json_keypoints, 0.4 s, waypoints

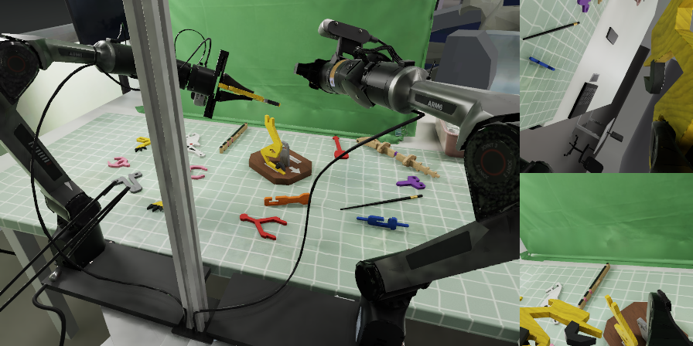R 314 -120 330, 86 45 -26, 39 -89 -25, 24. L 285 30 284, 33 -89 -32, 42 -17 89, 8. Camera -390 -207 531, 81 25 -54, 29 -96 0
{"right": {"points": [211.6, -173.9, 361.4, 305.6, -100.5, 335.6, 322.9, -139.9, 324.7]}, "left": {"points": [244.6, 136.6, 322.4, 290.5, 27.9, 296.1, 278.7, 32.6, 271.1]}}

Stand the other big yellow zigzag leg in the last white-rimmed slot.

{"right": {"points": [200.0, -157.4, 349.8, 283.6, -72.4, 324.2, 309.3, -105.8, 333.4]}, "left": {"points": [244.5, 136.6, 322.1, 288.7, 28.6, 292.2, 280.2, 32.0, 274.4]}}
